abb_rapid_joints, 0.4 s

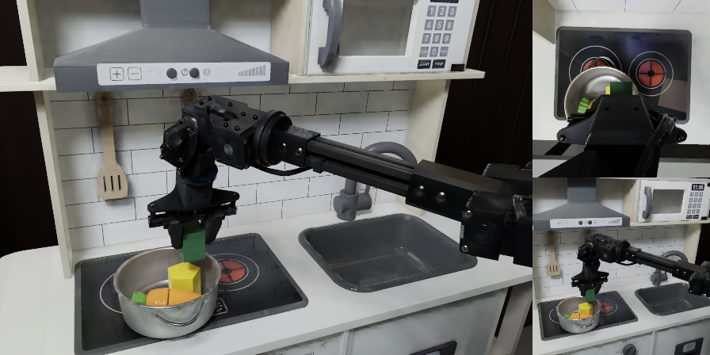R joints 32 7 -11 -12 77 34, 332 170 99, 35 -1 -94, -2 -100 0, 25. Camera -101 287 351, 83 -40 -38, -42 -91 4
MoveAbsJ [32.1,7.0,-10.6,-11.7,76.7,34.4], vmax, fine, tool0;
g_MoveTo 25.5;

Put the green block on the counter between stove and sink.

MoveAbsJ [30.5,6.1,-10.0,-10.8,77.0,32.2], vmax, fine, tool0;
g_MoveTo 0.0;
